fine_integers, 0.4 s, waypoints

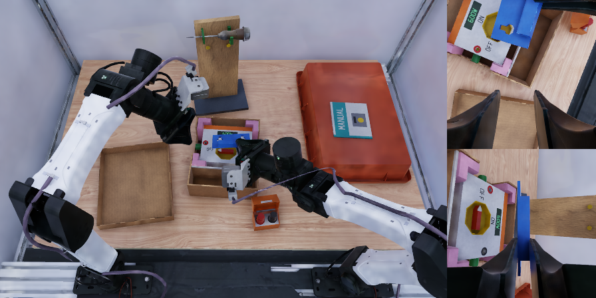R 291 -17 196, 54 78 -33, 46 5 88, 13. L 293 112 254, 15 -67 -73, -93 -34 12, 37. Camera -164 10 947, 51 2 -86, 1 -100 -1
29099,-1675,19621,11402,21665,17337,1281,29279,11157,25436,21083,-13964,7234,3724

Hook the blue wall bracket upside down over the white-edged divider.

28377,-1255,18200,16515,23366,16007,0,29119,13181,25387,22206,-13194,6968,3810
